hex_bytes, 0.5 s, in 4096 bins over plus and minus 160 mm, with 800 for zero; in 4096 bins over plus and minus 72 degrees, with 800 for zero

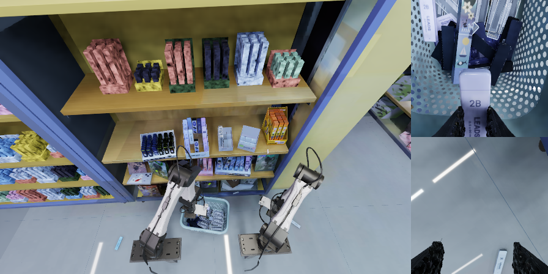R 380 1148 323, 0 99 16, 55 -13 82, 55. L -114 1135 315, 1 100 2, -9 2 -100, 19. Camera 1325, -2 78 63, 100 3 0

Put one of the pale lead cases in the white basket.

272A67A6A84A7C18BF3D68B67E6D11818807851FFF
